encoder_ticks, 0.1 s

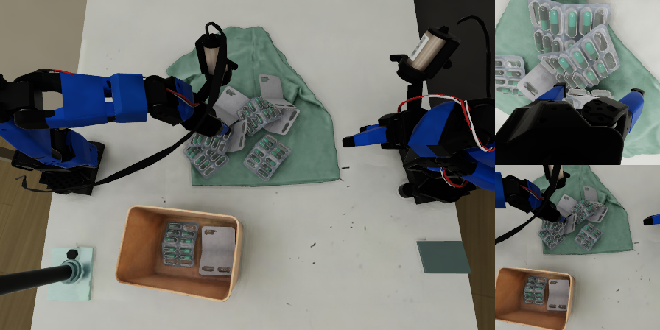R joints 37 -100 80 76 45, 51 -184 72, 23 52 -82, 35 -83 -43, 114. L joints -23 14 13 39 126, 79 52 37, 11 -38 -92, 67 71 -21, 71. Camera -108 -38 498, 23 7 -97, 3 -100 -7
2472,912,2956,2911,2561,114,1788,2207,2197,2496,3478,71

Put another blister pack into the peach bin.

2472,912,2956,2911,2561,114,1787,2238,2190,2447,3473,70
